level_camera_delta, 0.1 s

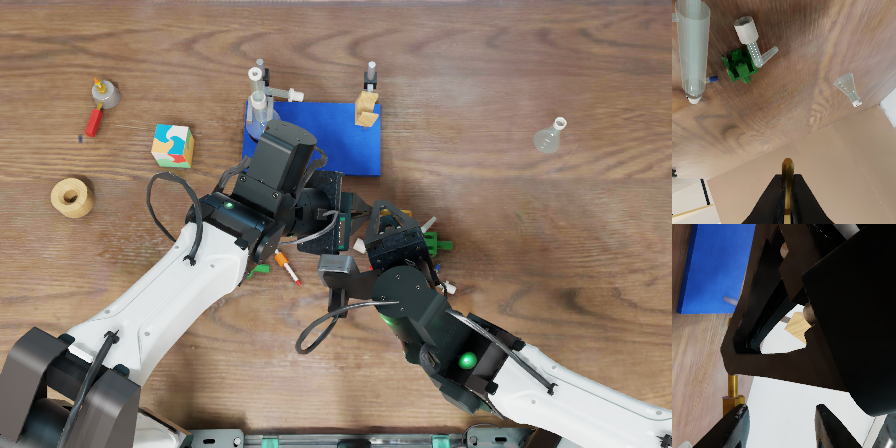R 67 715 257, -20 34 92, -26 -92 29, 32. L 46 747 273, 73 64 24, 6 -40 91, 5. Camera 906, 1 95 32, 100 -1 0

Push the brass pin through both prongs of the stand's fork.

R512509497505500495499 L502501497500501500495
